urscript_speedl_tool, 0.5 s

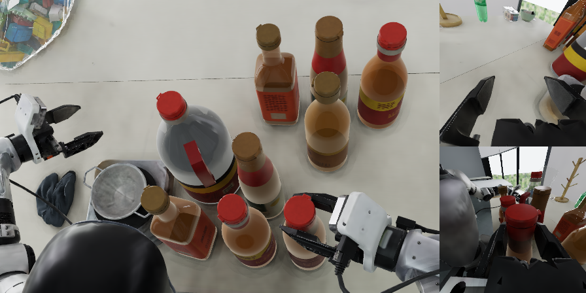R -27 619 170, -89 16 43, 44 1 90, 37. L -392 756 400, 73 41 55, 66 -19 -73, 82. Camera 840, -18 90 39, 98 19 0

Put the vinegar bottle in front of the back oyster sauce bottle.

speedl(in_tool([0.033, 0.031, -0.017, -0.06, -0.01, 0.02]), a=5) # right
rq_move(255) # right
speedl(in_tool([0.000, 0.000, 0.000, 0.00, 0.00, 0.00]), a=5) # left
rq_move(0) # left
